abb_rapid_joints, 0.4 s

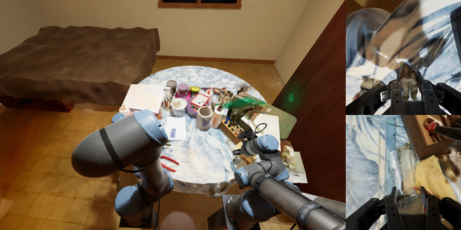R joints -72 -64 -159 -29 88 5, 306 -319 55, 30 6 -95, 20 -98 0, 49. L joints -56 -93 -138 -51 72 -57, 381 264 17, 2 -38 -93, 100 4 0, 32. Camera -125 64 937, 64 3 -77, 3 -100 -2
T_ROB_R: MoveAbsJ [-72.0,-64.1,-159.1,-28.9,88.0,5.4], vmax, fine, tool0;
T_ROB_R: g_MoveTo 48.9;
T_ROB_L: MoveAbsJ [-55.8,-92.7,-138.4,-51.2,71.6,-56.6], vmax, fine, tool0;
T_ROB_L: g_MoveTo 31.9;

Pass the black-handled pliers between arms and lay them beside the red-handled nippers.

T_ROB_R: MoveAbsJ [-71.7,-63.9,-159.2,-29.1,87.8,6.9], vmax, fine, tool0;
T_ROB_R: g_MoveTo 49.2;
T_ROB_L: MoveAbsJ [-55.7,-92.7,-138.3,-51.3,71.6,-56.6], vmax, fine, tool0;
T_ROB_L: g_MoveTo 62.6;
